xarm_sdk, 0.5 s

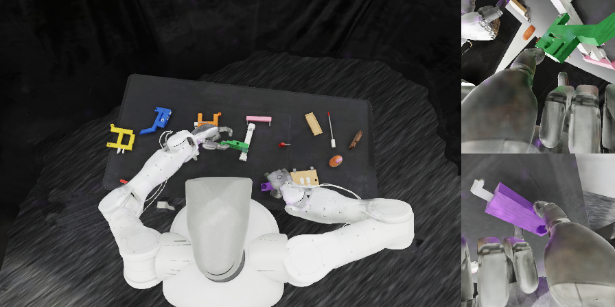R 278 -194 51, 0 1 -100, -98 -18 0, 31, tips -45 -76 199, -44 -116 200, -24 -78 98, -3 -82 92, 18 -87 80. L 465 -1 113, -12 -78 -62, 98 -19 5, 39, tips -47 69 198, -46 117 198, -25 75 101, -5 78 96, 15 80 86. Camera 42 -27 1288, 30 1 -96, 2 -100 -1
right.set_servo_cartesian([278.1, -193.6, 50.7, 179.8, 0.4, -79.5])
right.set_gripper_position(276)
right.move_thumb(-45.5, -76.2, 198.6)
right.move_index(-44.3, -116.4, 199.6)
right.move_middle(-23.6, -78.0, 98.2)
right.move_ring(-2.6, -81.6, 91.8)
right.move_little(17.5, -86.7, 80.2)
left.set_servo_cartesian([465.1, -0.8, 112.6, 175.8, 51.7, 75.6])
left.set_gripper_position(349)
left.move_thumb(-47.3, 69.2, 198.4)
left.move_index(-46.4, 116.7, 198.5)
left.move_middle(-25.4, 74.9, 100.5)
left.move_ring(-5.2, 77.6, 96.0)
left.move_little(15.2, 80.5, 85.7)

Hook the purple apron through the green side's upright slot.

right.set_servo_cartesian([280.7, -165.5, 50.1, 179.9, 0.4, -65.8])
right.set_gripper_position(0)
left.set_servo_cartesian([464.9, -0.9, 112.6, 175.7, 51.7, 75.4])
left.set_gripper_position(375)
left.move_thumb(-47.1, 69.7, 198.3)
left.move_index(-46.1, 116.0, 198.3)
